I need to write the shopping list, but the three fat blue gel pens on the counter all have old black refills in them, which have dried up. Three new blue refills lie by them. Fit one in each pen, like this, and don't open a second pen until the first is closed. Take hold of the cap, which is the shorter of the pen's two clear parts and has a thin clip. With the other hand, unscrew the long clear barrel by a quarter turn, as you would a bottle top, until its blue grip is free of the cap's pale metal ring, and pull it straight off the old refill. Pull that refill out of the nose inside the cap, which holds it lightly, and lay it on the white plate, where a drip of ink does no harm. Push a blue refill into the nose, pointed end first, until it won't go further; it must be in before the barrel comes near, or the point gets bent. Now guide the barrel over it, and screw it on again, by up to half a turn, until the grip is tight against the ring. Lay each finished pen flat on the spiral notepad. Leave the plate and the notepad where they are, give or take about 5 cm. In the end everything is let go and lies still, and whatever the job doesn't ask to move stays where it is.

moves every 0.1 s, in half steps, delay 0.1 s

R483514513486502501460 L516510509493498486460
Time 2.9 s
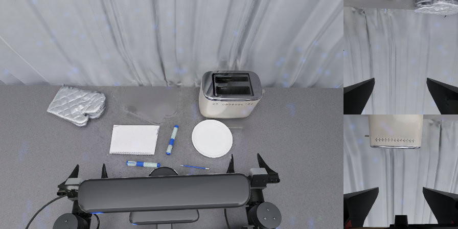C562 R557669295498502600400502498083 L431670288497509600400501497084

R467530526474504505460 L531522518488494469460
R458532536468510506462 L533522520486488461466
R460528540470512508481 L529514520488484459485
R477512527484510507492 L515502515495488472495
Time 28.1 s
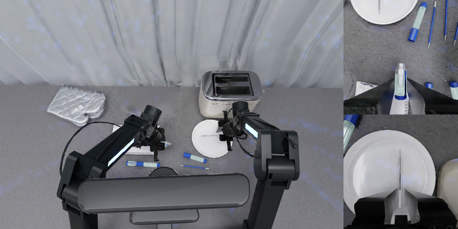C562 R546721336469593519497479598013 L489708319533594507503507400018

R460490428487512489500
R476490455492510492500
R478492461494510492500
R473496449490512491500
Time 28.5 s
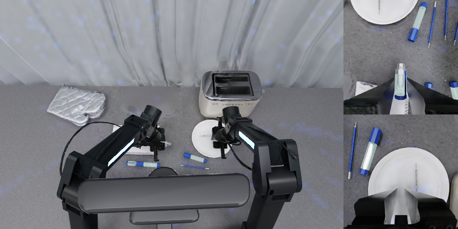C562 R540720325474596513500486599013 L489708319533594507503507400018

R461496436489512489500
R474494457492510494500
R476494457492512492500
R473496447493512490500
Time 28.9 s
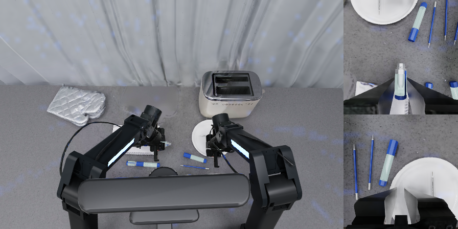C562 R534720315479597508504492600013 L489708319533594507503507400018

R465496440491512489500
R474496455492512492500
R486508469494510494500
R491518478496508496500
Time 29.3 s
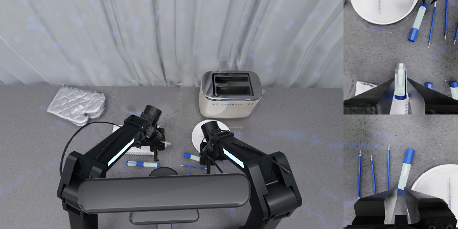C562 R528720306484599504508497600013 L489708319533594507503507400018

R493522484498506496500
R495520488498506496500
R495516490498504496500
R496512492
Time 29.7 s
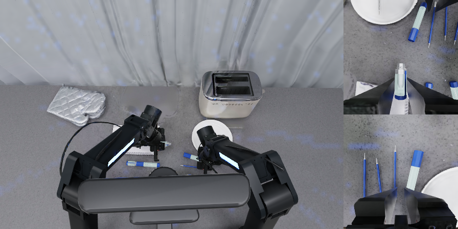C562 R526724302486599502511499599013 L489708319533594507503507400018

R496512492
R498510492500504498500
R498510492
R498508494498504496500
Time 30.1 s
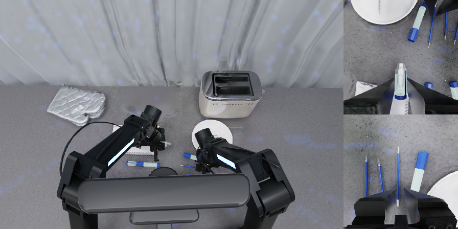C562 R525727300486599502511500599013 L489708319533594507503507400018

R500504496
hold
R504500498
R504500498
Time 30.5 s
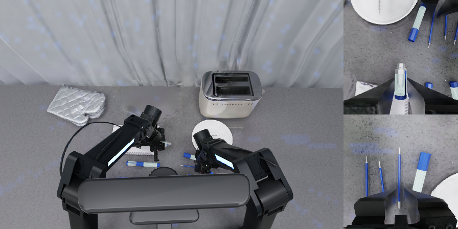C562 R524727300487599502512500599013 L489708319533594507503507400018

R504500498
hold
hold
hold
hold
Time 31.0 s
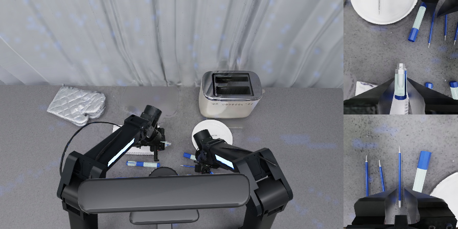C562 R525727300488599501513500599013 L489708319533594507503507400018

R500506500
R500514500
R500520500
R500522500
R500518502
R500516502
